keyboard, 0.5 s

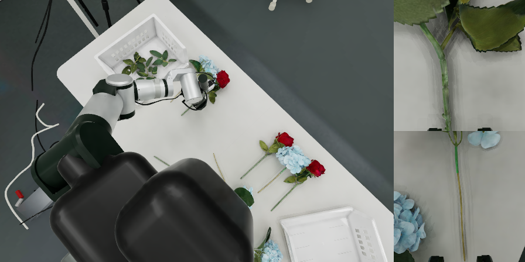R 99 914 -293, 43 90 8, -43 28 -86, 23. L -2 1007 332, 10 99 6, 66 -2 -75, 24. Camera 1056, 0 98 18, 100 0 0

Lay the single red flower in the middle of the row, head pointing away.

L> a22 r15 s32 e8 l3 x1
